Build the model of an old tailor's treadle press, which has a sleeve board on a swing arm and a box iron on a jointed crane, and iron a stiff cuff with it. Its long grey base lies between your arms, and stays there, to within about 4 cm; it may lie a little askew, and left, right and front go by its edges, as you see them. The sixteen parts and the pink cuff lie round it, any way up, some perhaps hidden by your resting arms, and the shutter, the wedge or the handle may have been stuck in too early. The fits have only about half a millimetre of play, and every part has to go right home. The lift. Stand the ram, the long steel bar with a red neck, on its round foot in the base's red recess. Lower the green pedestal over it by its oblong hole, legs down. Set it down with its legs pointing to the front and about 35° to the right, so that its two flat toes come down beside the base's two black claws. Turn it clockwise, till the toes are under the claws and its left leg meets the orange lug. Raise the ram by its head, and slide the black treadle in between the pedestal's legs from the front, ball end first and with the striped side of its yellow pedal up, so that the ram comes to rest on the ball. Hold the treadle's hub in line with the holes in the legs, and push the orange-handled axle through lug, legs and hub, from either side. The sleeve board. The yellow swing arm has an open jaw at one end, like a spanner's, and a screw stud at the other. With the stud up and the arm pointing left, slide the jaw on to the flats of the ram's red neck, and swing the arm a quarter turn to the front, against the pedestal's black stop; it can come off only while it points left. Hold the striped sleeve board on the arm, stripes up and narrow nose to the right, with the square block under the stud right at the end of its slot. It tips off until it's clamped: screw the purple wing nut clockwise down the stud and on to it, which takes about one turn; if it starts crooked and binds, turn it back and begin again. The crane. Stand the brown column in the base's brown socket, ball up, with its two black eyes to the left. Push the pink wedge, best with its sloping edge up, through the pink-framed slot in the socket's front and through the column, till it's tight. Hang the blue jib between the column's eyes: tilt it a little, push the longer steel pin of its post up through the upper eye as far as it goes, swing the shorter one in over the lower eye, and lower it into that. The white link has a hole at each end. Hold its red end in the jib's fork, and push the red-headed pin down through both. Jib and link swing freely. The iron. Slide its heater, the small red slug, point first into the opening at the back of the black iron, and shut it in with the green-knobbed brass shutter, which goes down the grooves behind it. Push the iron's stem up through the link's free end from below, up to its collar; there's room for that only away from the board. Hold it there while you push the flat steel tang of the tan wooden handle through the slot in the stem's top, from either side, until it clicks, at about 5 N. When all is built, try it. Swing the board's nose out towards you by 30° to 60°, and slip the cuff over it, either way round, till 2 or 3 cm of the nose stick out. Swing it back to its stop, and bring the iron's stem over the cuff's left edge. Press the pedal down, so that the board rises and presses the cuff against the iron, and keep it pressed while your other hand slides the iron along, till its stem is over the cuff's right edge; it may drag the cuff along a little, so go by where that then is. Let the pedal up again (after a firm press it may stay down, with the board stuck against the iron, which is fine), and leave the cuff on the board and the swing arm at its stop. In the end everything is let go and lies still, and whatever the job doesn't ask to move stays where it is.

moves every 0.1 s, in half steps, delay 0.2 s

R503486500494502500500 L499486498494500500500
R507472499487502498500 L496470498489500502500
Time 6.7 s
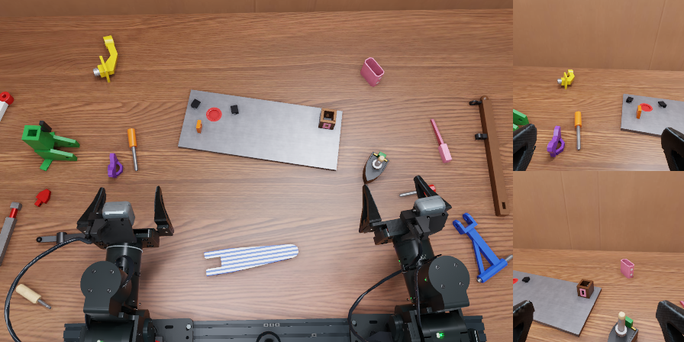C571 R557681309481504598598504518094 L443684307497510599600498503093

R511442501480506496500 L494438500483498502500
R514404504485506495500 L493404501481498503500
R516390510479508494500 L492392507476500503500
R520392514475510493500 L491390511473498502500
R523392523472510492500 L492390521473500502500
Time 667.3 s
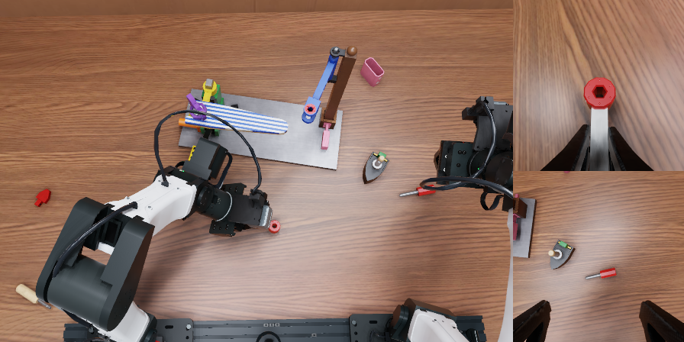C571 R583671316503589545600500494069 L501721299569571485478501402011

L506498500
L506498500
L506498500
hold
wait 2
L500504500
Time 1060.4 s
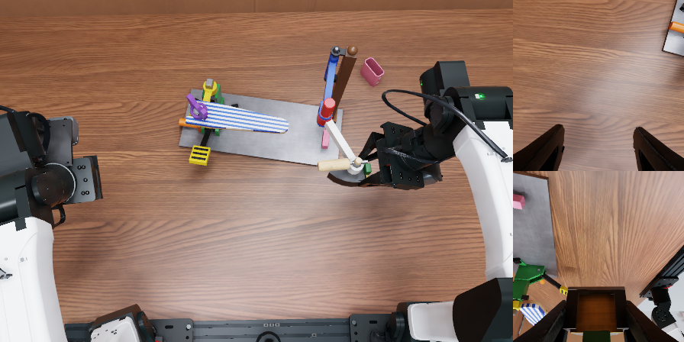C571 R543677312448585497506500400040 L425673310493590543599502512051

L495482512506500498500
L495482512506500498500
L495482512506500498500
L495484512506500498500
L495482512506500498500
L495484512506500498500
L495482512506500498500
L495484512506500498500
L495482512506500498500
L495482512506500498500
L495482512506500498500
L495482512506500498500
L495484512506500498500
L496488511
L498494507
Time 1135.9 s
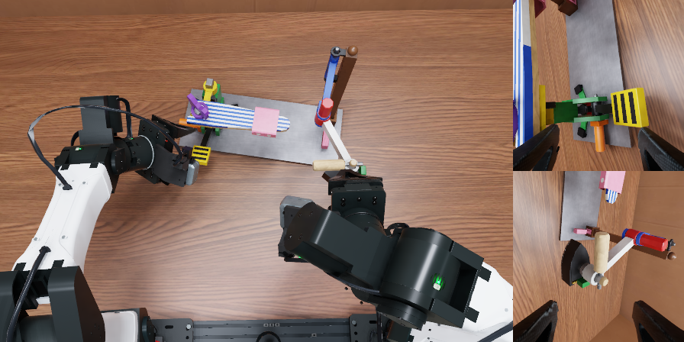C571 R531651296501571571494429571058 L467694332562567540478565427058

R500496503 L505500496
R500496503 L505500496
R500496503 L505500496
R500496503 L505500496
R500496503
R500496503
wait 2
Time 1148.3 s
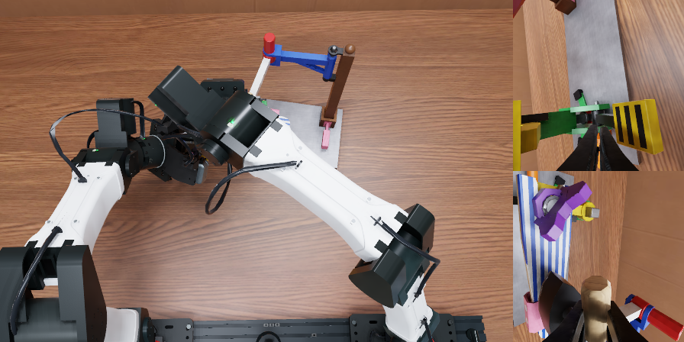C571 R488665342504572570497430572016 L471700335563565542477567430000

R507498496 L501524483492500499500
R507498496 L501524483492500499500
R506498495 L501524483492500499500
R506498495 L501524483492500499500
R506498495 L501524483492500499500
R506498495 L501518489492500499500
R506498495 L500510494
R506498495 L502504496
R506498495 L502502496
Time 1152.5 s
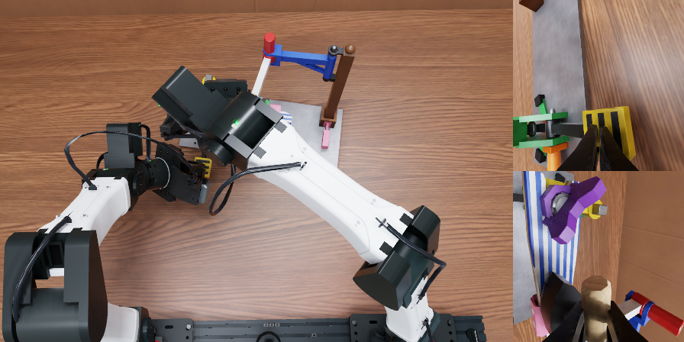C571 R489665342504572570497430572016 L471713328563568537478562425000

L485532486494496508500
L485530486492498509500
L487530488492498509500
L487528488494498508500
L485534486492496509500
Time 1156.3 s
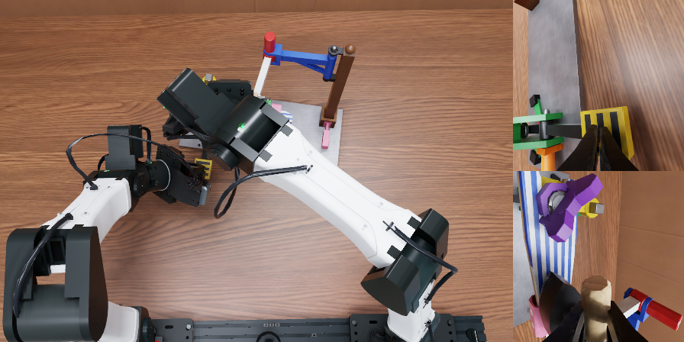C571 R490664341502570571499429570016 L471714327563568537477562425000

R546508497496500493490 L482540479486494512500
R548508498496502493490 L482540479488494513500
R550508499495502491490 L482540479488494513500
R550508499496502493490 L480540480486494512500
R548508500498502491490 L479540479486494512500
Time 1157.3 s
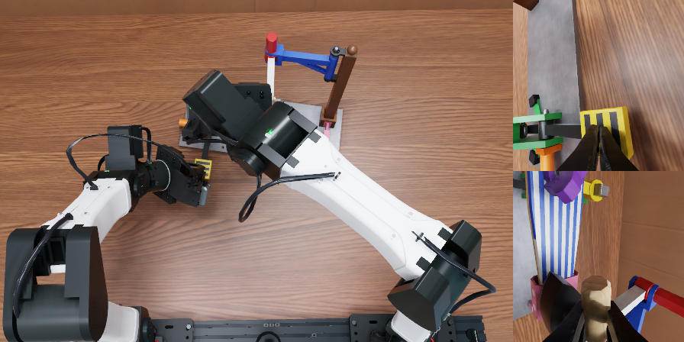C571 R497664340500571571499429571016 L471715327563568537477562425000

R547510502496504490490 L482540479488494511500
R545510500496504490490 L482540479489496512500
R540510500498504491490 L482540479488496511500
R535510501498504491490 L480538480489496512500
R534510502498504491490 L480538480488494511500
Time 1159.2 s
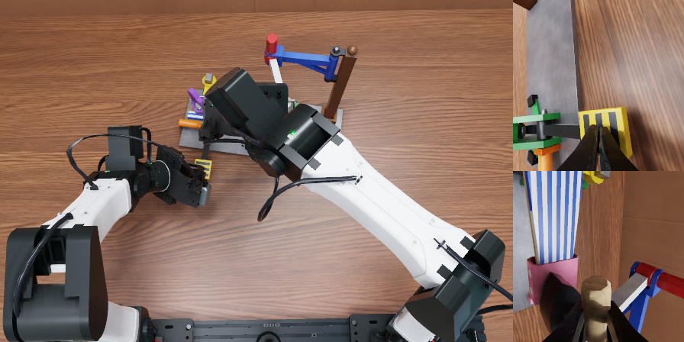C571 R503664340499571570499430571016 L471715327563568537477561424000

R535510501499506490490 L481536482489496512500
R537510502498506489490 L481536482489494512500
R535510504496506490490 L481536482489494512500
R534510502496506490490 L481536482489496512500
R534510502498506491490 L481536482489496512500
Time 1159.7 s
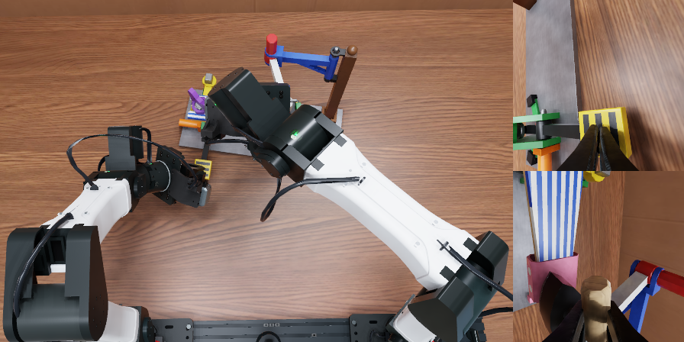C571 R503664340499571571498429571016 L471715327563569537477561424000

R522500504499504493490 L485530489494496508500
R514494504499502493490 L487524498500496506500
R503496503496502493490 L489516499501498504500
R494500505495500491490 L491508502504498505500
R494500505498500494490 L494494508505500503500
R497500503 L495482512507500502500
R500500503 L495472518507500502500
L494462521507500502500
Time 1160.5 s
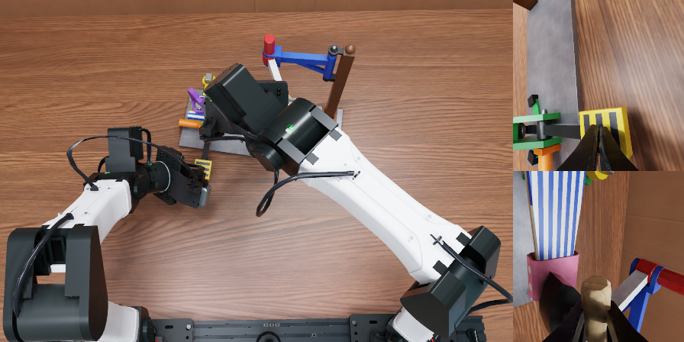C571 R503664340501573569497431573016 L471715327563568537477562425000

L495452528510500502500
L495444534514498504500
L496442535515498502500
L496442535515498502500
R503496500 L496444535513498502500
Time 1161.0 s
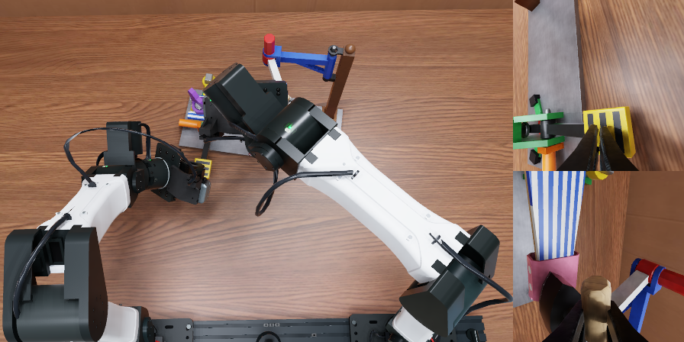C571 R502665341501573568496432573016 L471712328563569536477561424000

R503496500 L498446534510500502500
R503496500 L498444528511500504500
R502496499 L499446523513500502500
R502496499 L499456517513500502500
R503496500 L496456514510500502500
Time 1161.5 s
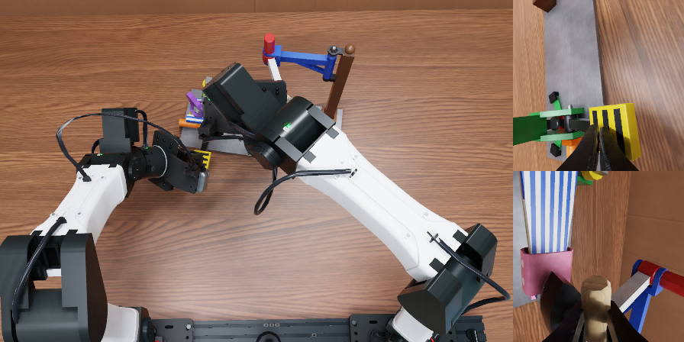C571 R502665341502573568496432573016 L471706331563568537477561424000

R503496500 L494458511510500502500
R503496500 L494454511513500502500
R503496500 L491452511513500502500
R503496500 L491452511513500502500
R503496500 L491452514514500501500
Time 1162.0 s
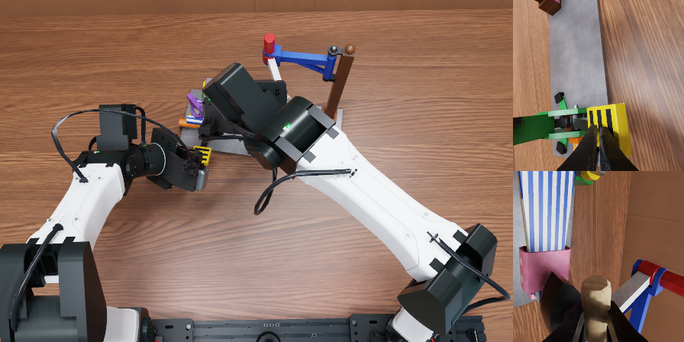C571 R502665341502573568496432573016 L471703330563569536477560423000

R503496500 L492454518515500502500
R503496500 L492458518515502502500
R502496499 L495462518515502502500
R502496499 L493464517515502502500
R500496500 L495464515514500501500
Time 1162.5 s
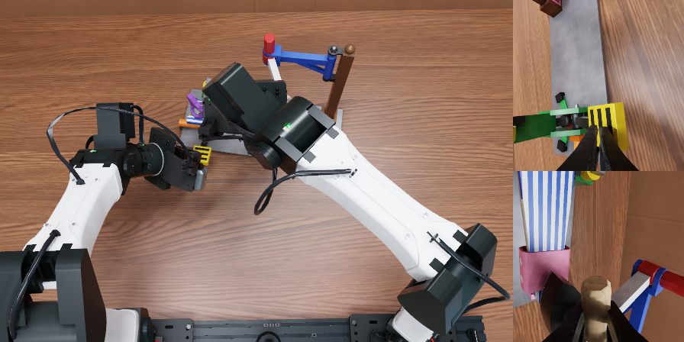C571 R502665341502573568496432573016 L470702330563569535477560423000

R500496500 L495464518514500501500
R500496500 L495464518514500501500
R501496502 L493464517514500501500
R501496502 L493464517514500501500
R500496500 L495464518514500501500
R500496500 L496464517514500501500
R500496500 L496464517514500501500
R500496500 L496464517514502501500
R500496500 L496464517514502501500
L496466517514502501500
R501496502 L496466517514500501500
R501496502 L495466515514500501500
L495466515514500501500
L495466515514502501500
R500496500 L495466515514502501500
L495466515514500501500
L496466517514500501500
L495466515514500501500
L495466515514500501500
L495466515514500501500
R500498500500500500536 L492470507508502501540
R500500500500500500536 L489474496503502500540
R500500500500500500524 L486456499508502501522
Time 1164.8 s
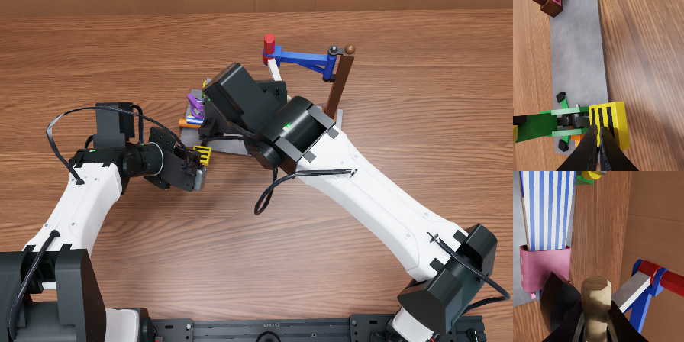C571 R503665341502573568496432573022 L470701330563569535477560423008

L483440507516502500500
R502492493 L482424516521502500500
R502486485 L482418516524502500500
R503476482 L483424514524504500500
R499464477 L485428513523504499500
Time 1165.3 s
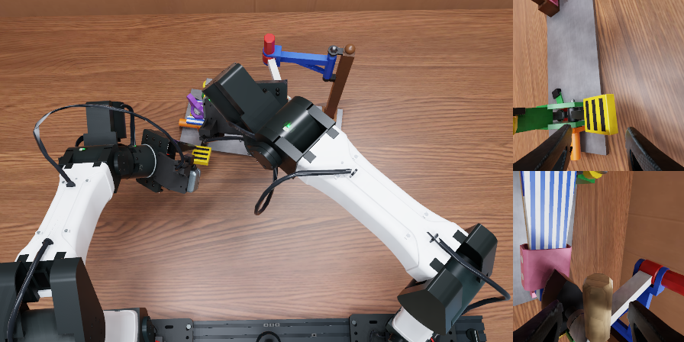C571 R503665340503574567495433574051 L467698327562571533478557421039

R496452474505502506500 L491442514520504498500
R498446470507502508500 L495454512518504500500
R501442470508504509500 L499460511516504500500
R503442473509504508500 L498462513514504501500
R506442479509506508500 L498462513516502500500
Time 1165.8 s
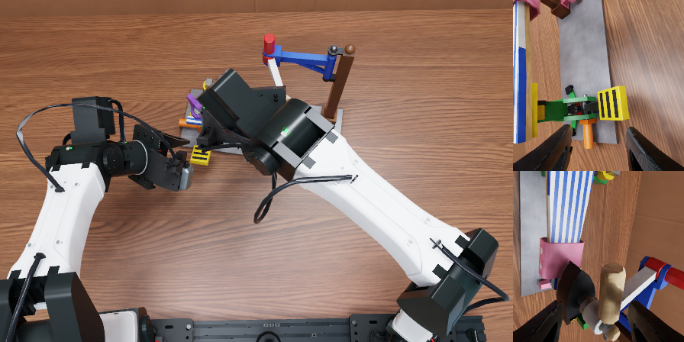C571 R502663334503576565492436576051 L465693327563569536478560423039

R507448483509506508500 L498464513516502500500
R507454486509506508500 L498466513514502501500
R507460486508506506500 L498466513516502500500
R507458486508506506500 L498464513516502500500
R507456486511506506500 L499466511514502501500
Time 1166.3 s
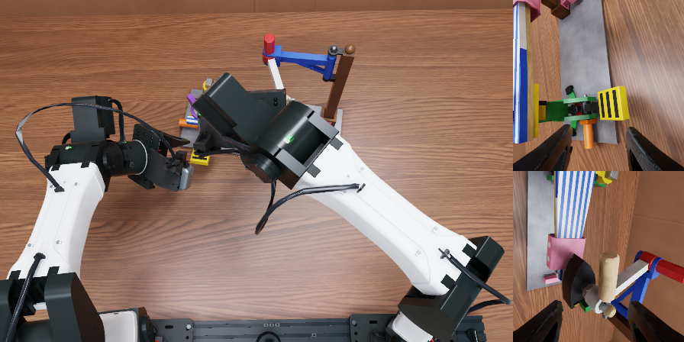C571 R502658331503576565492436576051 L465693327563569535477560423039

R505460488511504506500 L498466513516502500500
R508466491508504506500 L498466513516502500500
R510466494508504506500 L499466511514502501500
R510468496508506506500 L499466511514502501500
R509470498508506506500 L498466513516502500500
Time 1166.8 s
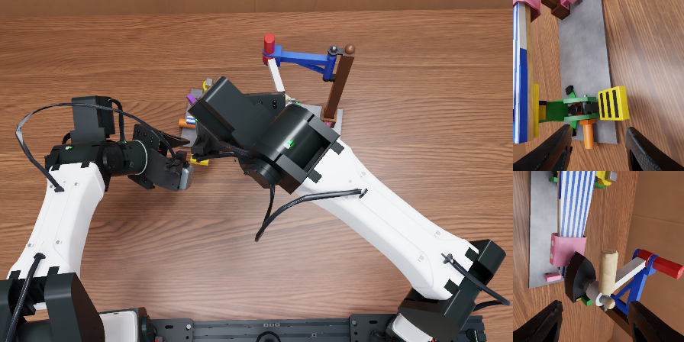C571 R502656329502576565492435576051 L465693327563569535477560423039

R509470498508506506500 L498466513516502500500
R509472498508504506500 L498466513514502501500
R509474498507504505500 L499466511514502501500
R509474498508504503500 L498466513516502500500
R509474498508504503500 L498466513516502500500
R509474498507504505500 L499466511514502501500
R507474496507504505500 L499466511514502501500
R507474496507504505500 L498466513516502500500
R506476498507504505500 L498466513516502500500
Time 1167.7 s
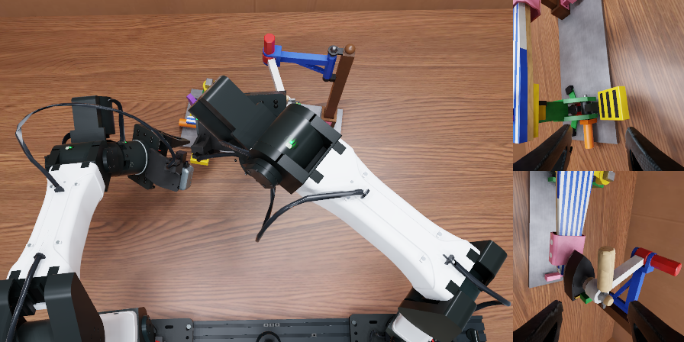C571 R502656329502576565493435576051 L465693327563569535477560423039

R506476498507504505500 L499466511514502501500
R506476498507504505500 L499466511514502501500
R506476498507504505500 L498466513516502500500
R506478498507504505500 L496466511516502500500
R506478498507504505500 L498466513514502501500
R506480498507504505500 L498466513514502501500
R506480498507504505500 L498466513516502500500
R506480498507502505500 L498466513516502500500
R506480498505502503500 L499466511514502501500
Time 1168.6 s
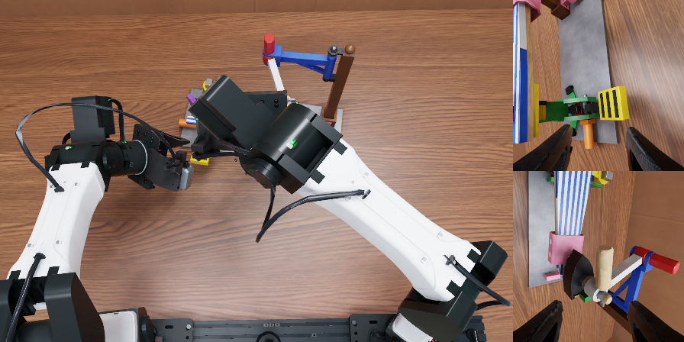C571 R502655329503575566494435575051 L465693327563569535477560423039

R506480498505502503500 L499466511514502501500
R506482498505502503500 L498466513516502500500
R506482498505502503500 L498466513516502500500
R523498501504502502460 L493476504506494498500
R538512504503502500460 L487484498497484497500
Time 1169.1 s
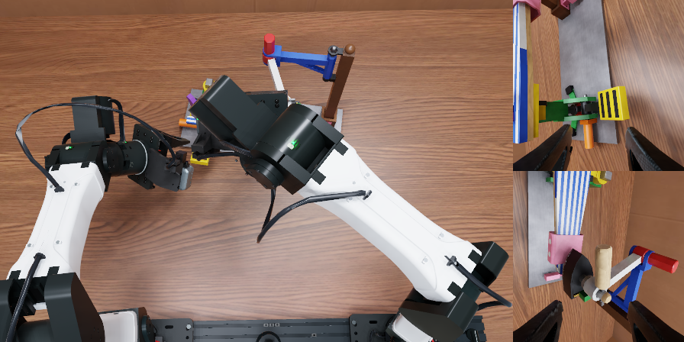C571 R502655329502575566494434575051 L465693327563569535477560423039

R552522502507504499471 L479480494493472492500
R562528504510506499489 L471478491491462492500
R562532501514506498500 L465474491491456492500
R565532501516508497500 L462470493491452492500
R565538501516510494500 L462472493489450491500
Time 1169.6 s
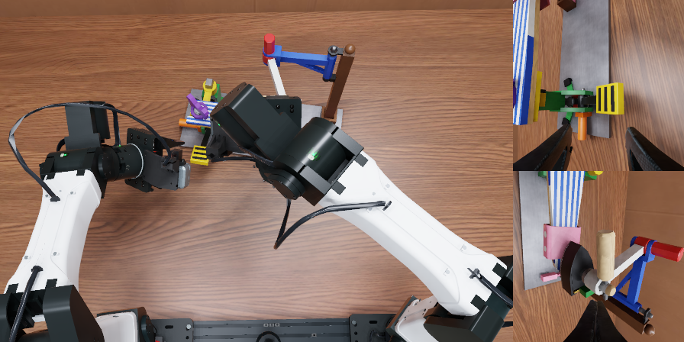C571 R508658330500571571499429571000 L462691326560569540492555417039

R562542504516512494500 L461474495489450491500
R558550502515512492500 L461476495489450491500
R555552502515512492500 L459476493489450491500
R551554501512512492500 L459476493489450491500
R551556501512512492500 L458476492489450491500
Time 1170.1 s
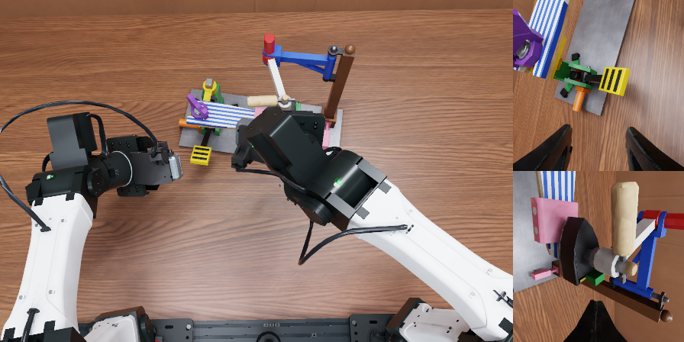C571 R516665331502562578504421562000 L456687324550570551520548414039

R547558502509512492500 L458480489486450491500
R547560499509510492500 L460482487485448489500
R543560500508510493500 L458480489486448491500
R544560499506510492500 L457478487486448491500
R541560498505508493500 L455474489488448492500
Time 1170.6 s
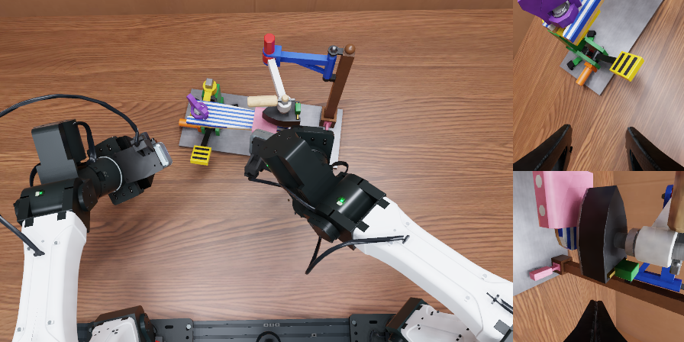C571 R522676331506556583506417556000 L450684322539572557548537420039

R540562497505508493500 L457470493491448492500
R539562495505508493500 L455462497495448494500
R537564497503508492500 L452456500495448494500
R537566497502508493500 L452452500496448495500
R537572497501506492500 L452452500496448495500
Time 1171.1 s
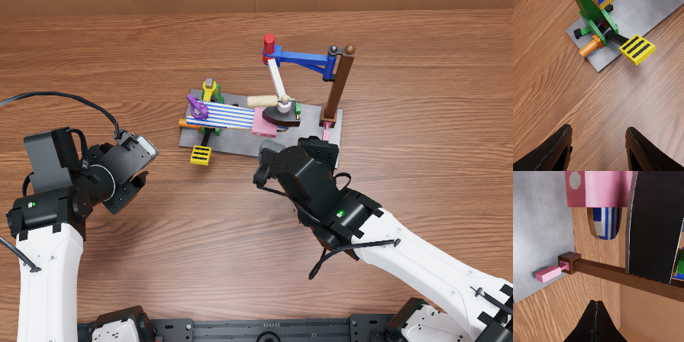C571 R525685332507552585508415552000 L445683318529577556570523432039

R537580497498506489500 L452452497496448495500
R537584494497506487500 L451452498497448497500
R534584494495506488500 L451452498497448497500
R536582492496506490500 L451452495497448497500
R536582492496506490500 L451454495497448497500
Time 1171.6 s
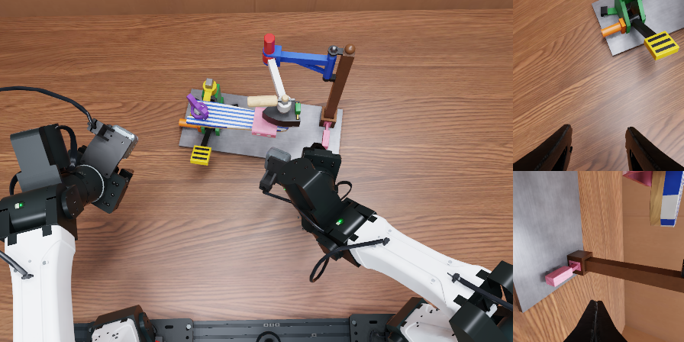C571 R528696332508549587510413548000 L439680316516582554588513454039

R536582492495504488500 L449456497496448495500
R535580491494504490500 L449460497495448497500
R533576489494504490500 L453462498496450498500
R530560489494504490500 L460468500498462501500
R529554493492502491500 L463468500498466501500
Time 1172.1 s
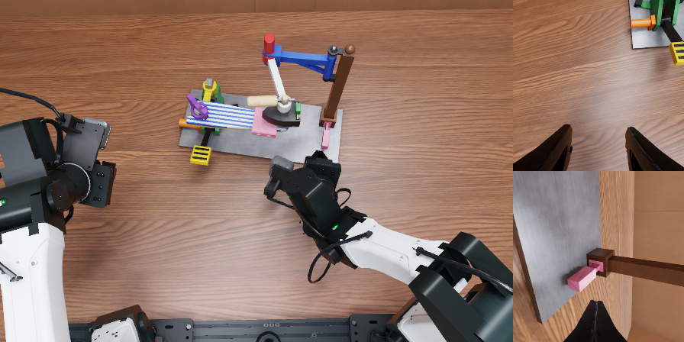C571 R531709333510547587510412546000 L432675314504587549599504484039

R526546499493502492500 L465470499498468501500
R524546497493502492500 L466470501501470502500
R520542493493500492500 L470472502503474503500
R520536496495500494500 L473472502503480503500
R520534498493500495500 L474474501502482506500
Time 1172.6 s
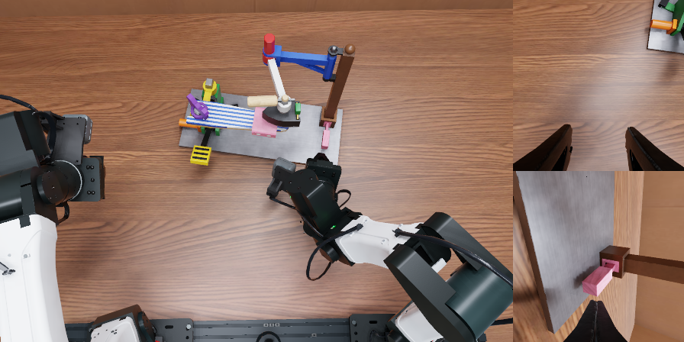C571 R533714335512547587510412547000 L428674312499589545600500501039

R521536500492500494500 L474472501502484506500
R517534501493500495500 L474472501502484506500
R514528501495498497500 L477474504505486506500
R511522498495498497500 L480476504505490506500
R510516496 L481478503507492508500
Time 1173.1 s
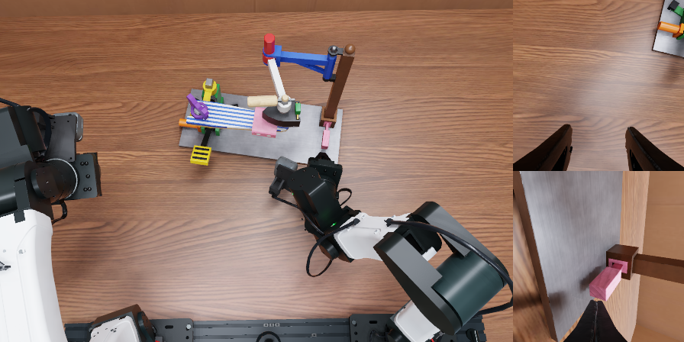C571 R534717336513548587509412547000 L427673312498590543600499509039

R509516495 L483478505507494508500
R509516495 L483478505507496508500
R510516494 L484478503505496509500
R510516494 L484478503505496509500
R510516494 L486478505507496508500
R510516494 L486478505507496508500
R510516494 L486478505507498508500
R509514495 L486478505507498508500
R508512493 L486478505507498508500
